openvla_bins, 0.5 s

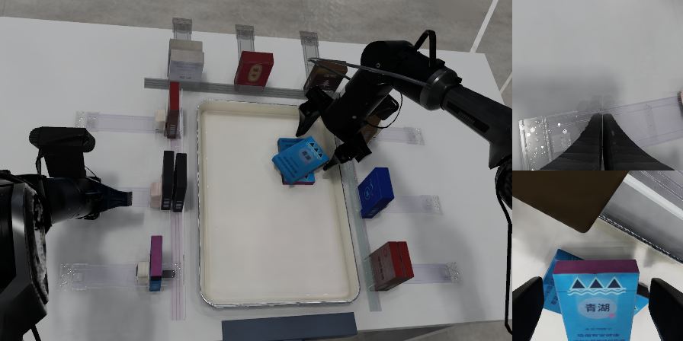R 107 -41 828, -38 52 76, 56 79 -26, 72. L -240 34 734, 9 -2 100, 100 4 -9, 0. Camera 719, 21 -45 -87

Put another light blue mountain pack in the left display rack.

129 130 131 125 130 129 169 128 128 128 128 128 128 0
